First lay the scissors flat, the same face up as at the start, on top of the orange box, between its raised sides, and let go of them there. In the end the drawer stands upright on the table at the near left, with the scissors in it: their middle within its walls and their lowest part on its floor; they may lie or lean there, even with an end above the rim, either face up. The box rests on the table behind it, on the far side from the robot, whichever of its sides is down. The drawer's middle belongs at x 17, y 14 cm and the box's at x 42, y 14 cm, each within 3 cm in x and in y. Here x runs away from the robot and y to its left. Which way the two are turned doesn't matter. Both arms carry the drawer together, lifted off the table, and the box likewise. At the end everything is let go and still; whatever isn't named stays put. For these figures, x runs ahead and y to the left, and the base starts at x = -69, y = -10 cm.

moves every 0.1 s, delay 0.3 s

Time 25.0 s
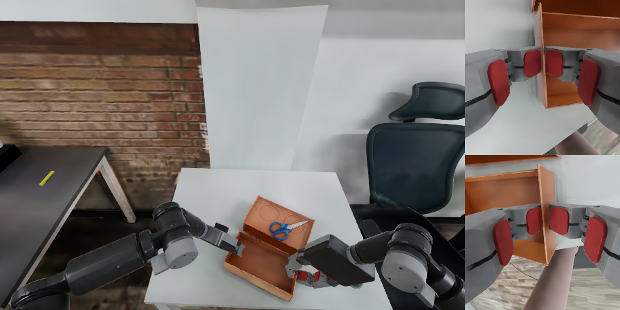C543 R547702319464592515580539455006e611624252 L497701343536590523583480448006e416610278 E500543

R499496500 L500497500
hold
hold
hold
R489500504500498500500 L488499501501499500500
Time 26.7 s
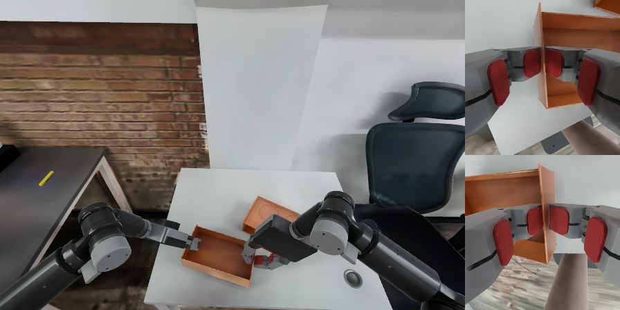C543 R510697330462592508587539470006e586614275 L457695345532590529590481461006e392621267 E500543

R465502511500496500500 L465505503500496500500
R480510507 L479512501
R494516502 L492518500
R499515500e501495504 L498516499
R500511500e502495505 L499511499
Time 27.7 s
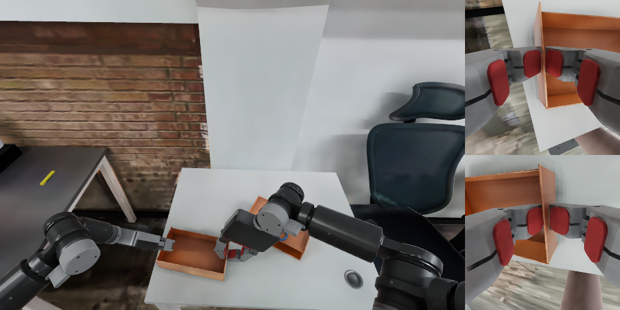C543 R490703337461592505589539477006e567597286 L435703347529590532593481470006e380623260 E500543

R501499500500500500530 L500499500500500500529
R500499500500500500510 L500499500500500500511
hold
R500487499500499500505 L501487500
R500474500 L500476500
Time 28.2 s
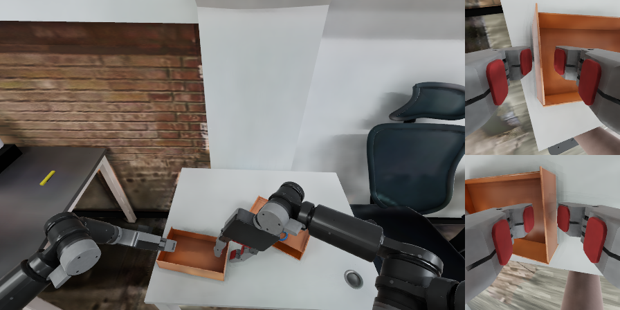C543 R490703337461592505589539477032e568597286 L436703346529590532593480470035e381623260 E500543

R500464501 L501465502
R501458501501500500505 L500459502
R512460502502502500540 L513460506501502500540
R523465503503504500540 L525465509501503500540
R541481503504506499540 L542479515501506501540
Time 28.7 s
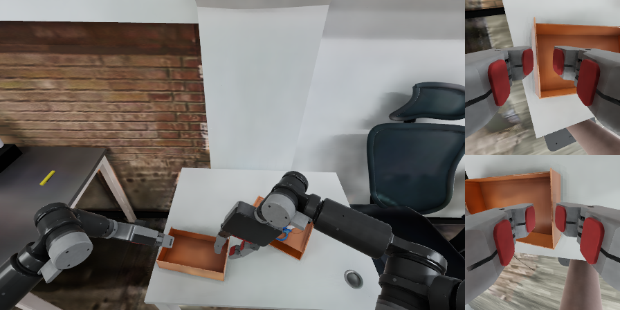C543 R490692336461592505589539478036e571598286 L435692346529591531594481471034e382621264 E500543

R553494504505508498532 L554491519502508501532
R558501503506509498516 L558496519502508501516
R557501503506508499500 L558497519502508501500
R557501503505508499500e532525472 L558497519502509501500
R558501503506509499500e529523470 L557497519502509501500
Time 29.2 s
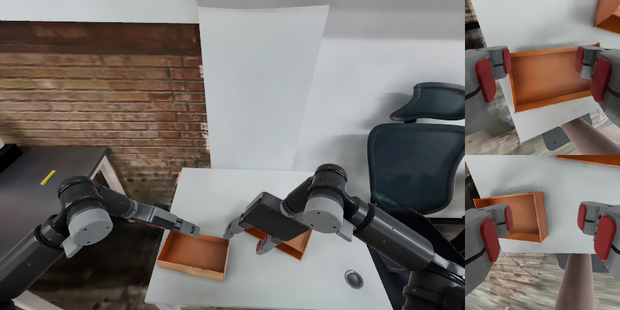C543 R508680338464592515587539471105e585606283 L455681352531590530591482462104e392614277 E500543

R550501501505508500500 L551496517502507501500
R546501501504507500500 L546496515502506501500
R534501501503505500500 L533497511502505501500
R524501500502503499500 L523498508501503501500
R511500500 L511499504
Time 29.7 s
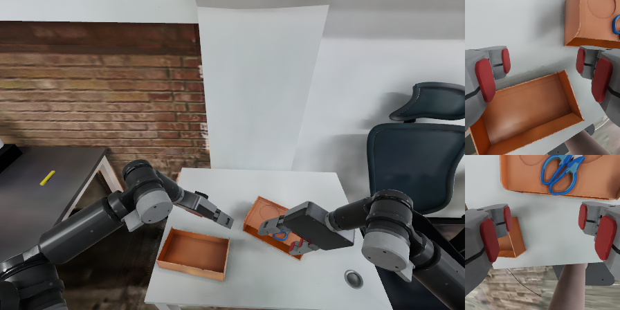C543 R536680340468590530583542463106e602617270 L483681362533590529584485449105e409603287 E500543

R503500500 L502498501
hold
hold
hold
hold
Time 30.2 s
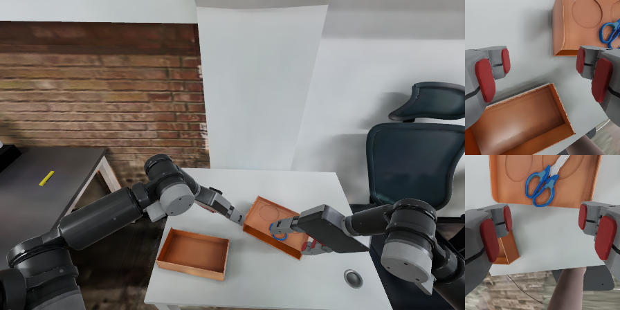C543 R544680340470589533582542461106e608619265 L492680364534590529582486445106e417595290 E500543

B502496501
B505492501
B508487501
B510485500
B510484500
B510484501
B510484501
B510484500
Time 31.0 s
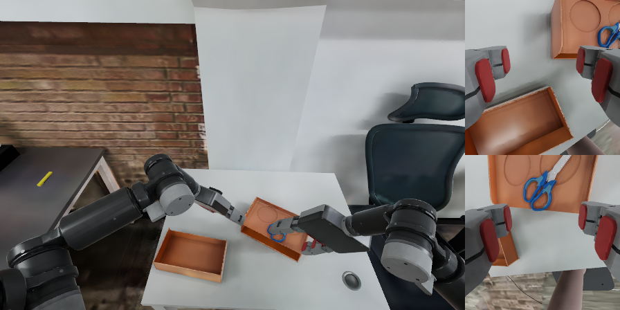C543 R544680340470589533582542461106e607619265 L492680364534590528582486445106e417595290 E500543

B510484500
B511484500
B511484501
B511484501
B510483500
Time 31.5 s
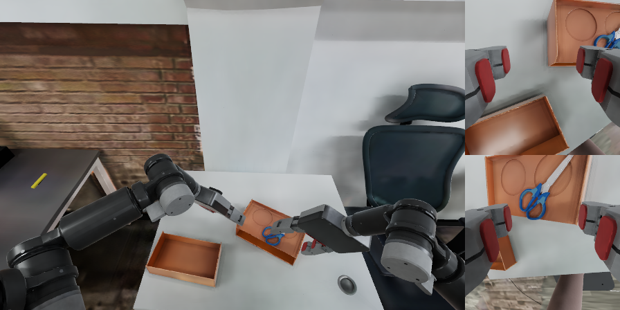C543 R544680340470589533582542461106e607619265 L492680364534590528582486445106e417595290 E500543

B510483500
B510483501
B510484501
B511484500
B511484500
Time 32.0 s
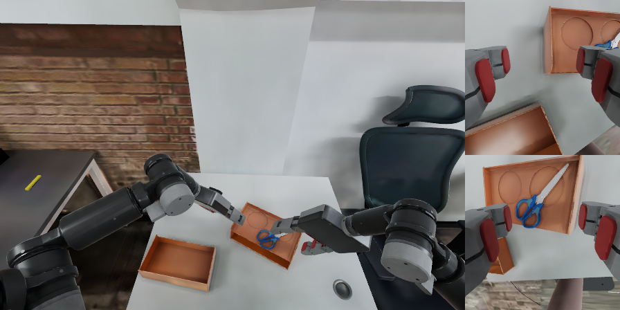C543 R544680340470589533582542461106e607619265 L492680364534590528582486445106e417595290 E500543

B511484501
B510484501
B510484501
B510484500
B510484500
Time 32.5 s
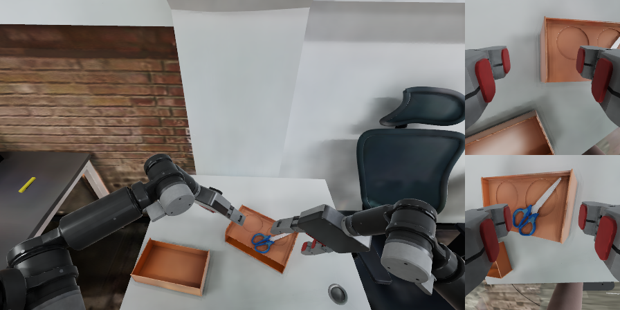C543 R544680340470589533582542461106e607619265 L492680364534590528582486445106e417595290 E500543

B511484501
B511484501
B508488500
B505492500
hold
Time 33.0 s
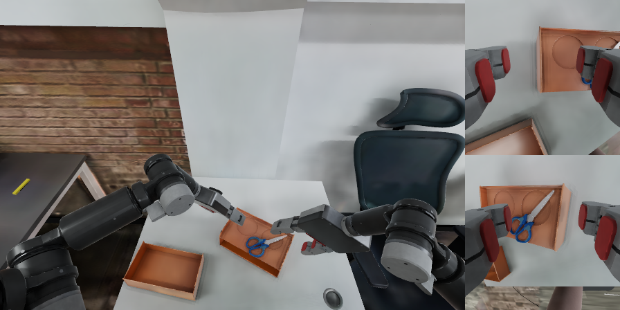C543 R544680340470589533582542461106e607619265 L492680364534590528582486445106e417595290 E500543

hold
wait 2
R501510499500501500460 L500508500500501500460
R502519498500501500460 L500515500500501500460
R502523497500501500472 L499518499500501500474
R502522498500501500467 L499518499500501500467
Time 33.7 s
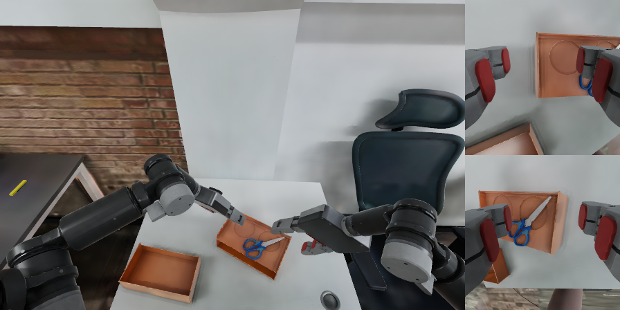C543 R544680340470589534581543460083e608619265 L492680364534590529582486445082e417596290 E500543

R500521498 L500518499500501500514
R498518500 L500517499e498499501
R498514501 L500513499e498498502
R499510501500500500507 L500510500
R499507500500500500475 L500507500500500500478
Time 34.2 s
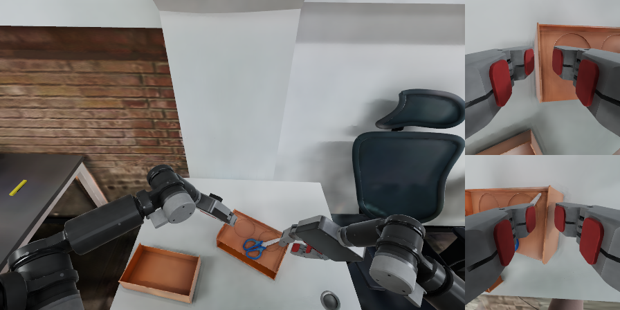C543 R545691339470589534581543459031e608622259 L492689364535589528581486443034e417597289 E500543

R499505500500500500478 L500505499500500500476
R499504500 L500503500
R499503500500500500507 L500503500
R499503500 L500503500
R499503500 L500503500
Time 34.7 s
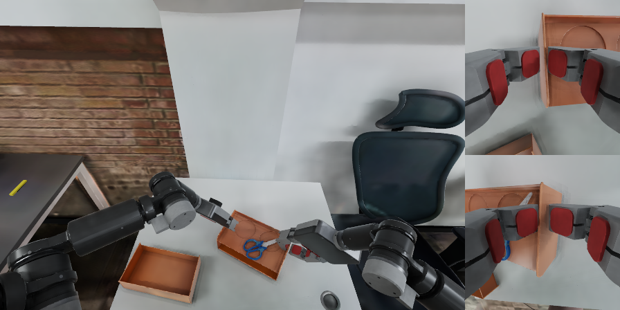C543 R545696340471589534581542459005e608623258 L491694364535590528581486443009e417597289 E500543

R500503500 L500503500
R500502500 L500503500
hold
hold
hold
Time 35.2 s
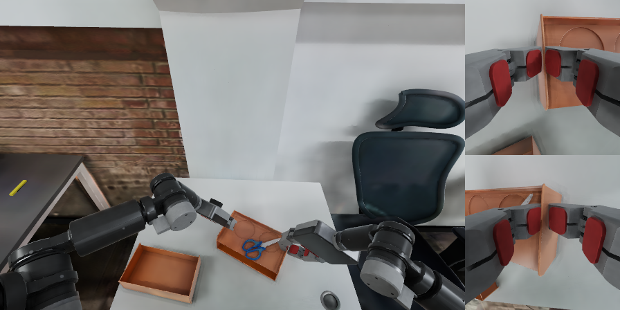C543 R545697340471589535581543459008e608623257 L492695364535589528581487443009e417597289 E500543

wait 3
R500490500 L499490499
R500480499 L499479500
R499477501 L501476501
R499479501 L500479501
R499488501 L500488501
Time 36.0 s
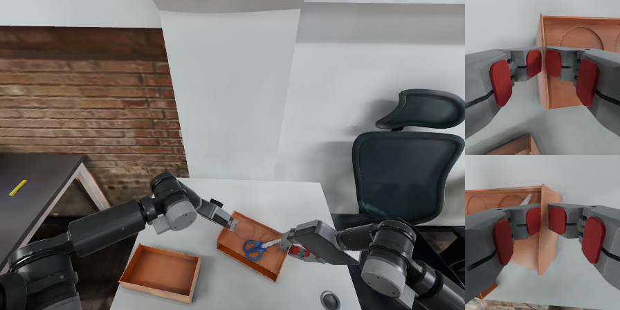C543 R545695339471590534581542459008e608623258 L492693363534590528581486443009e417597289 E500543

R498496501 L500496501
hold
hold
hold
hold
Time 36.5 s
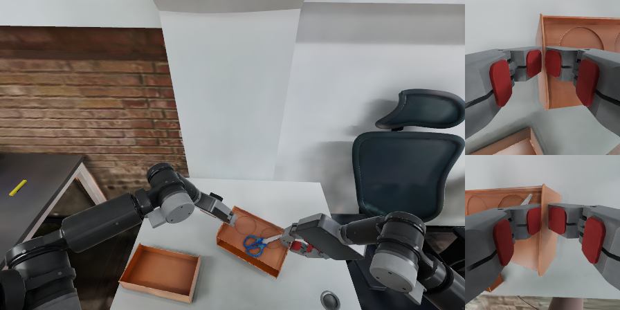C543 R545689339471590534581542458008e608622261 L492687363535590528581487443009e416596290 E500543

B506500505
B510500509
B515501512
B518501514
B519502515
B519503516
B519503516
B519503516
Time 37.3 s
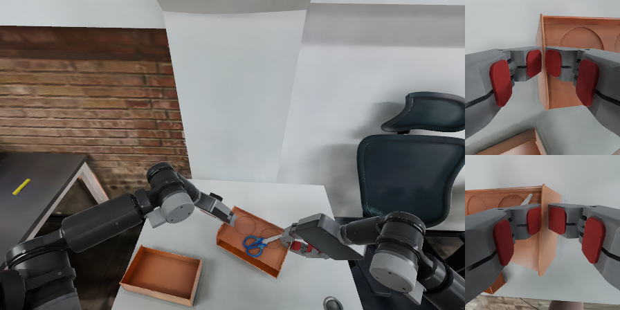C543 R545689339471590534581542458008e608622260 L492687363534590528581487443009e416596290 E500543

B519503516
B519503516
B519503516
B519503516
B519503516
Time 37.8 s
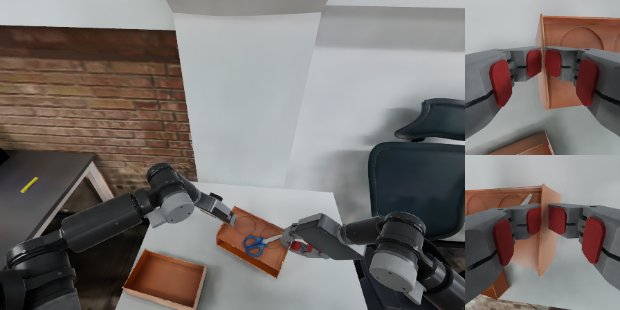C543 R545689339471590534581542458008e608622260 L492687363534590528581487443009e416596290 E500543

B519503516
B519503516
B519503516
B519503516
B519503516
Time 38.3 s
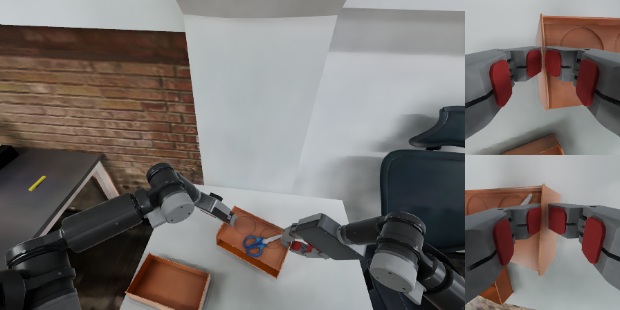C543 R545689339471590534581542458008e608622260 L492687363534590528581487443009e416596290 E500543

B519503516
B514502512
B509501507
hold
hold
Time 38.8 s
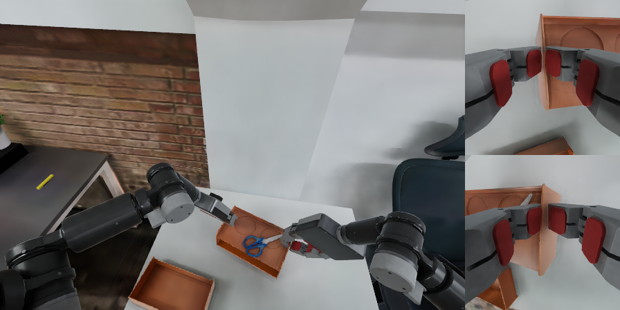C543 R545689339471590534581542459008e608622260 L492687363534590528581487443009e416596290 E500543

hold
hold
R490500504 L490500503
R480500508 L480500507
R470499512 L470500511
R464499515 L463500513500499500500
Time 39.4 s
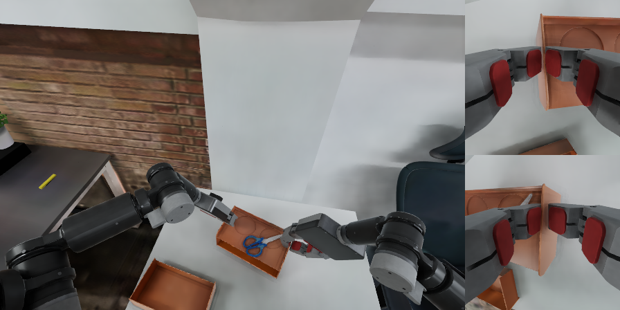C543 R544689340471590534581542459008e606621261 L491686364534590528581487443009e415596290 E500543

R459498517500499501500 L460500515
R458498517 L458500516500498500500
R458498517e462489515 L457500516
R458498517e460487513 L457499515
R456498517500499500500 L457499515
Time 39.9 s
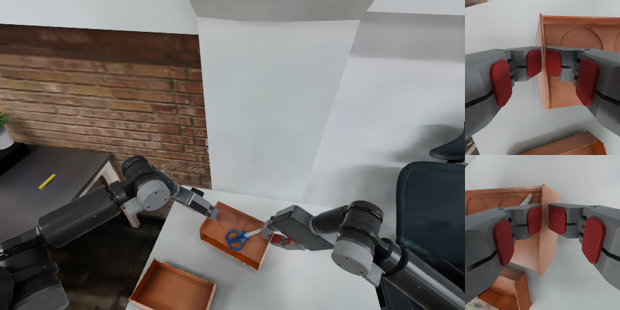C543 R528689347471590533581542460008e594618269 L474687370534590528581486444009e404598292 E500543

R457498517 L458500516
R458497517 L458500516500499500500
R459497516 L458499515
R466503514500499501500 L465504512500498500500
R472507512 L472508510
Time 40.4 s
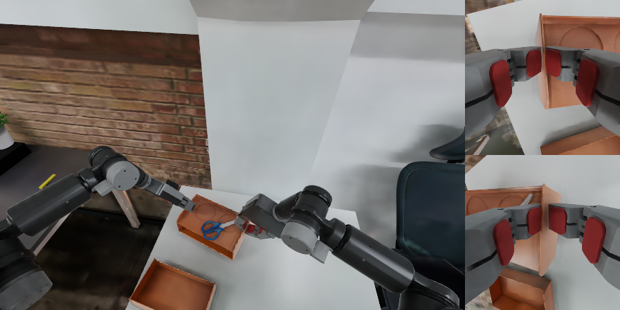C543 R506689356470590533582542461008e576610277 L452687378534590528582486445009e393595294 E500543

R486513506 L485514505
R496516501 L495517502
R500515500 L499515500
R500511500e501497503 L500511499
R501505499e502497503 L500505500
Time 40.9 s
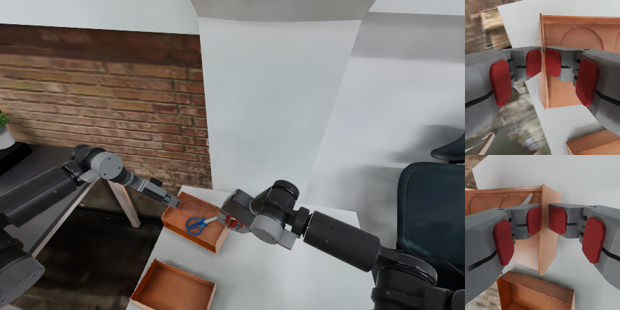C543 R492692362469589533582543462008e565599283 L438691383533590529583487446009e389592295 E500543

R502501500
hold
hold
hold
R500500500500500500528 L500500500500500500526
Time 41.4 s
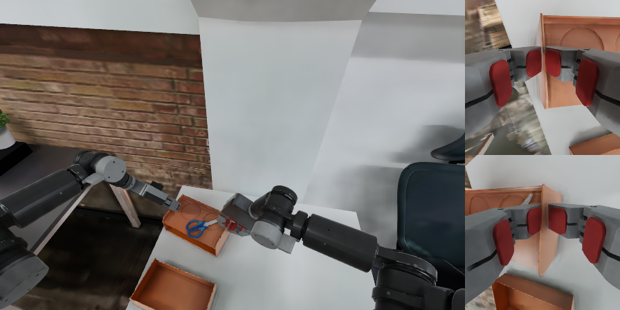C543 R492696361469589533582543462008e565599283 L438695383533590529583486446009e390592295 E500543

R500499500500500500528 L500499500500500500526
R500499500500500500510 L500499500500500500510
hold
R500487500 L500489500
R500475500 L500479500
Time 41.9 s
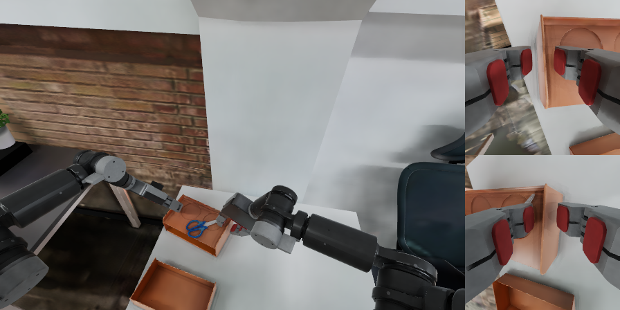C543 R492696362469589533582543462033e565599283 L438694383533590529583486446035e390592295 E500543

R506466500500500500540 L503473499501502501540
R514463498500500499540 L504470497501503501540
R533474493499500499540 L509480492501506502540
R549487489498500498535 L514491488501509503532
R558497487497501497518 L517496485501511503516
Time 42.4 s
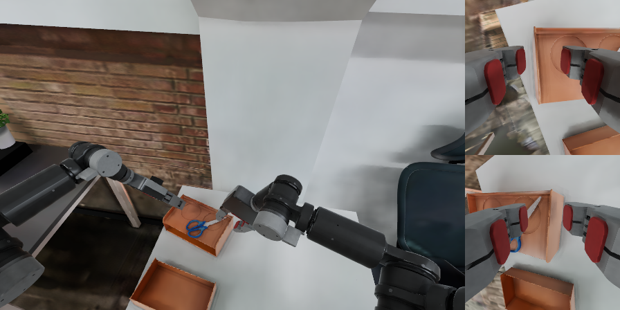C543 R494685361470589533582542462066e568600284 L440686382534590528582486445066e388592295 E500543

R557497487497500498500 L517498485501511503500
R559498487498500498500 L517499485501511503500
R559498488498501498500 L517499486501511502500
R559498487498500498500 L517499485501511502500
R559497487498500498500 L517499485501511502500
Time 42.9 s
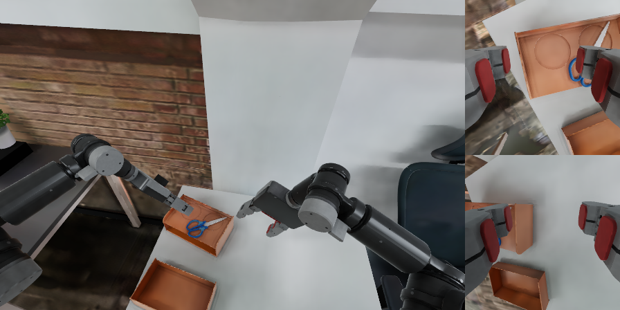C543 R520679355473592529584537460106e584607282 L446681377533591525572492431105e388592296 E500543

R559498487497501497500 L518499485501511502500
R559498487497501497500e527504489 L518498485501511502500
R558497487498500498500e527503487 L517498485502511502500
R558497486498500498500 L517499485502511502500
R555497487498500498500 L516500485501510502500
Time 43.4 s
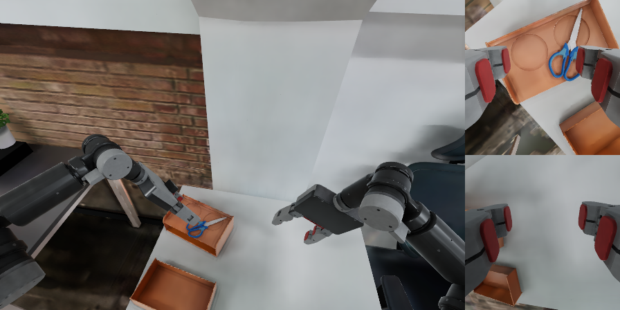C543 R551678347477594525585532458106e603611278 L455681369535592519557496418105e391592296 E500543

R551498489498501498500 L515500487501510502500
R535499492 L510507491501507501500
R520499496499500499500 L506514495500503500500
R508499498 L502511497
R503499500 L501503499
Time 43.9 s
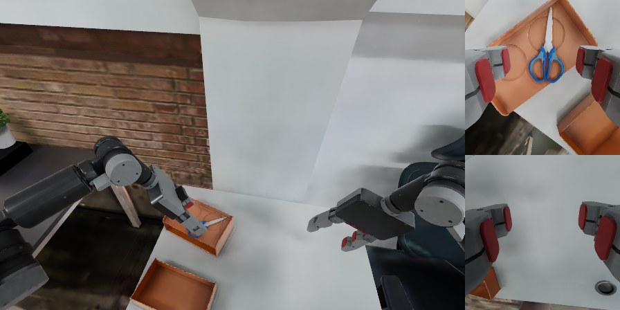C543 R578677341480596521586527457106e616611272 L463681361535592515541500409105e394592296 E500543

hold
hold
L497509498500501500482
L495518497499502500482
L496519497499501500510
L498515499
